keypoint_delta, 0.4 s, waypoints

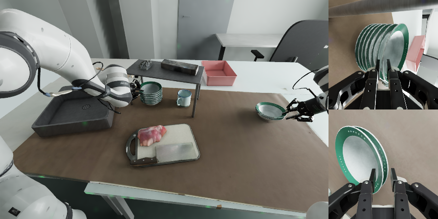R 677 555 580, -30 86 42, 51 51 -69, 30. L -157 490 751, 50 58 65, 36 -82 45, 16. Camera 623, -1 65 76, 100 2 0

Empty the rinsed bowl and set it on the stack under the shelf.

R499500500497499503502503497 L494492490502500500502500500
